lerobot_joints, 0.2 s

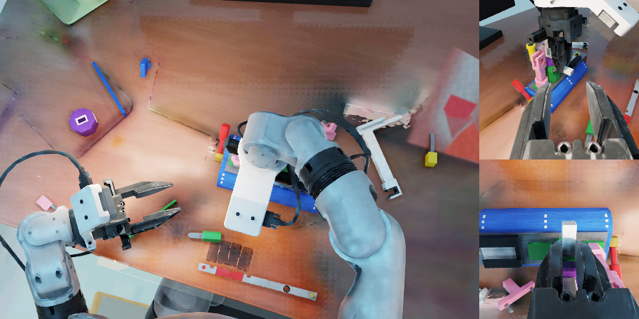R joints -91 -10 93 49 7 -45 71, 274 26 83, -12 3 -99, 1 100 3, 12. L joints 12 14 38 -39 -11 37 -88, 199 131 156, 55 -82 -15, -82 -56 5, 32. Camera 97 3 961, 22 6 -97, 26 -96 0
{"right_j1.pos": -91.3, "right_j2.pos": -9.9, "right_j3.pos": 92.9, "right_j4.pos": 49.2, "right_j5.pos": 6.7, "right_j6.pos": -44.6, "right_j7.pos": 70.5, "right_grip.pos": 14, "left_j1.pos": 11.7, "left_j2.pos": 14.0, "left_j3.pos": 38.3, "left_j4.pos": -39.2, "left_j5.pos": -10.8, "left_j6.pos": 36.8, "left_j7.pos": -88.3, "left_grip.pos": 38}

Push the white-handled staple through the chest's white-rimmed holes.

{"right_j1.pos": -91.2, "right_j2.pos": -8.5, "right_j3.pos": 93.0, "right_j4.pos": 53.2, "right_j5.pos": 6.6, "right_j6.pos": -47.4, "right_j7.pos": 70.9, "right_grip.pos": 11, "left_j1.pos": 11.7, "left_j2.pos": 14.0, "left_j3.pos": 38.3, "left_j4.pos": -39.2, "left_j5.pos": -10.8, "left_j6.pos": 36.8, "left_j7.pos": -88.3, "left_grip.pos": 38}
